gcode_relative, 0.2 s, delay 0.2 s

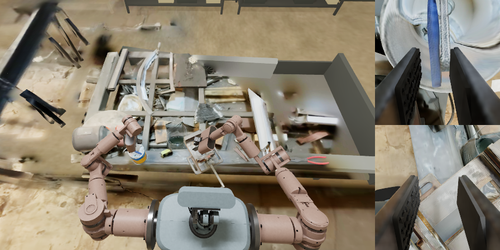R 481 25 170, 8 50 -86, 99 -17 0, 30. L 478 426 134, -2 13 -99, -100 -9 1, 22. Camera -89 38 1318, 54 3 -84, 4 -100 -1

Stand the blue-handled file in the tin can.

T1 G91 G1 X0.0 Y0.0 Z0.0 A0.0 B0.0 C0.0 S30.5
T2 G91 G1 X0.1 Y-5.8 Z19.8 A0.2 B0.3 C-0.1 S55.7
